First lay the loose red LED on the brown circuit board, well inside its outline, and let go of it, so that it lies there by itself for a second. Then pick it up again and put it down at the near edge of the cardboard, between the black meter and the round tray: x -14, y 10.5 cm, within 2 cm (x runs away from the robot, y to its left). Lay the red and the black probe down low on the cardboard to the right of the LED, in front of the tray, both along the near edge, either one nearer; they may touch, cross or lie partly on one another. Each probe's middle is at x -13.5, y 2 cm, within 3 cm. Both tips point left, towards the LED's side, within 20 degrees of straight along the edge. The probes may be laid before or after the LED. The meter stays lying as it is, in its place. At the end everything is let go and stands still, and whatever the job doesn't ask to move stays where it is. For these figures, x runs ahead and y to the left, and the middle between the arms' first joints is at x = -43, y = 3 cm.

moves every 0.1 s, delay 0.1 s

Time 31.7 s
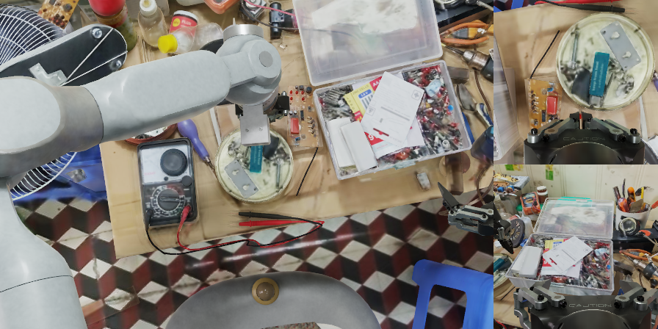C579 R584739295469560573593501538102e587703153 L508778322515599502402515487004e432656283

L505494499496483498497
L504496499496483498497
L503497500496482498497
L505496501496482498497
L505497500496483498497
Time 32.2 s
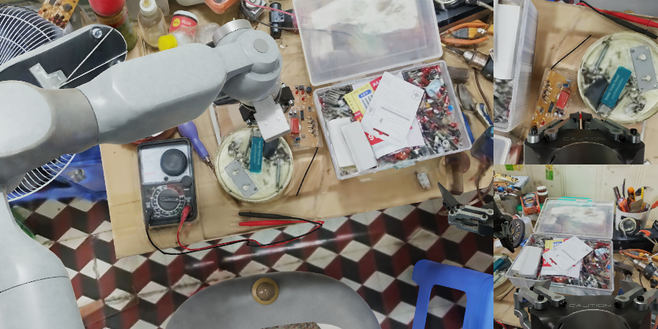C579 R584739295469560573593501538102e587703153 L511776321518598500412516455004e430658282

L505497500496482498497
L505498499496482498497
L506498500496483498497
L506498499496483498497e499499500
L506498500496482498497e499497500
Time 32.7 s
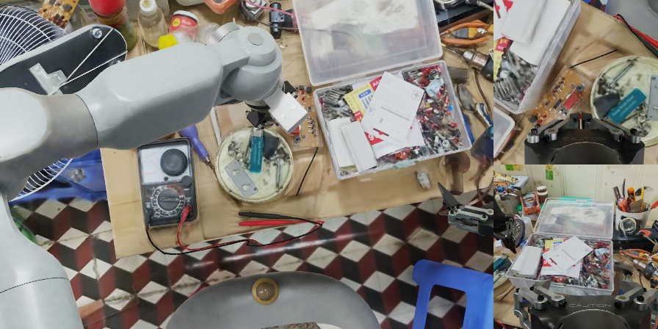C579 R584739295469560573593501538102e587703153 L515776321522598499433514427004e429662281

L505498500496483498497
L508498499496483497497
L507499499496482498497
L507498498496482498497e499500500
L508498497496483497497e500497501
